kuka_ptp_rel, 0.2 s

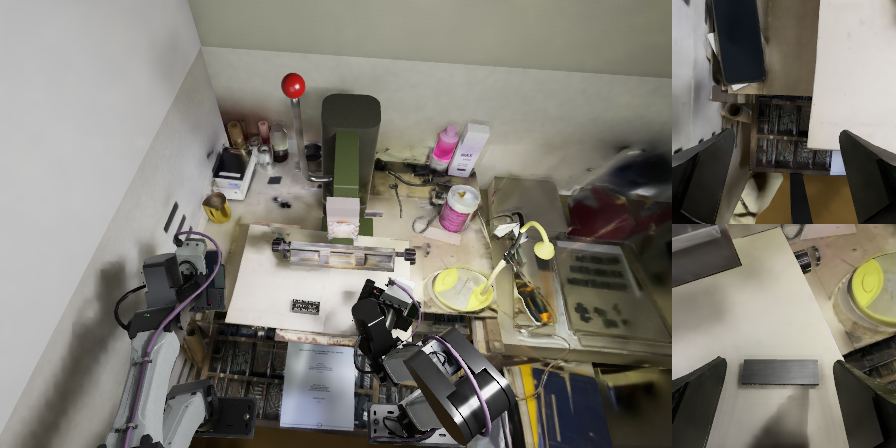R joints 35 85 9 46 51 29, 287 -180 46, 89 -34 -31, -38 -92 -7, 86. L joints 14 53 33 -26 10 10, 253 268 114, 70 0 -71, 0 -100 1, 87. Camera -83 -37 947, 54 0 -84, 4 -100 2

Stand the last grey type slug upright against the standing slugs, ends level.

R: PTP_REL {A1 0.06, A2 3.08, A3 0.73, A4 0.73, A5 0.10, A6 -0.21}
R: GRIP(87.0)
L: GRIP(86.8)
